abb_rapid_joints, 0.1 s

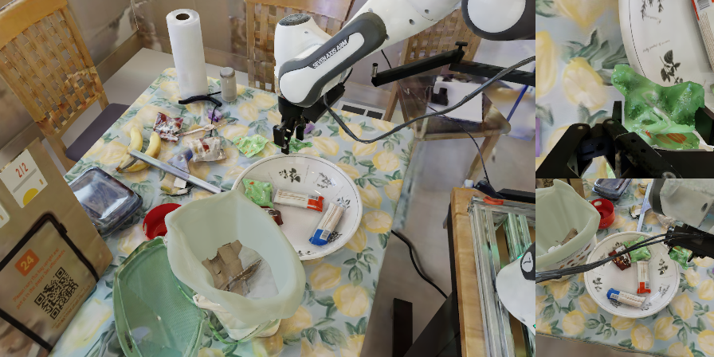R joints -43 41 11 -101 -8 137 -4, 540 -330 104, -6 8 -100, 41 91 5, 67. Camera 441 465 902, 13 -63 -76, -98 -21 0
MoveAbsJ [-42.6,41.2,11.4,-101.4,-7.9,137.4,-4.4], vmax, fine, tool0;
g_MoveTo 67.0;

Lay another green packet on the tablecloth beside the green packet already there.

MoveAbsJ [-42.9,47.5,10.0,-90.7,-8.9,133.2,-7.0], vmax, fine, tool0;
g_MoveTo 56.9;
